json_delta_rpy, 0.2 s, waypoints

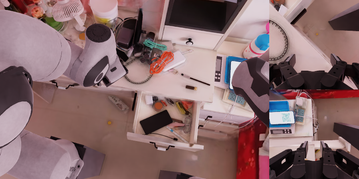R 382 -337 177, 0 0 -100, -100 -5 0, 28. L 347 176 61, -3 2 -100, -78 62 4, 78. Camera 43 -17 959, 30 8 -95, 26 -96 0

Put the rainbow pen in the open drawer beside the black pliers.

{"right": {"position": {"x": 0.3, "y": 0.1, "z": -0.1}, "rotation": {"roll": 0.0, "pitch": 0.1, "yaw": 0.0}}, "left": {"position": {"x": 9.0, "y": 27.6, "z": -0.1}, "rotation": {"roll": 0.0, "pitch": -0.4, "yaw": -8.9}}}
